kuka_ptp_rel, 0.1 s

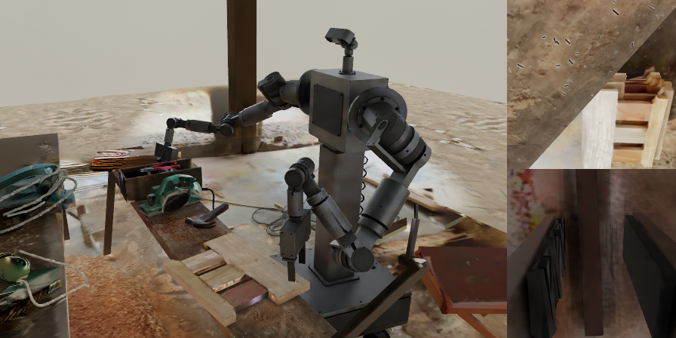R joints 137 -31 -78 -31 33 85 -61, 609 -830 27, 25 11 -96, 42 -91 1, 25. L joints 50 59 -76 -109 -43 144 -1, 408 548 177, -5 3 -100, -68 -73 1, 96. Camera 939 1617 935, -32 -88 -34, -94 34 0

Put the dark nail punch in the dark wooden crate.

R: PTP_REL {A1 0.01, A2 -0.01, A3 0.00, A4 0.07, A5 0.00, A6 -0.05, A7 -0.03}
R: GRIP(23.4)
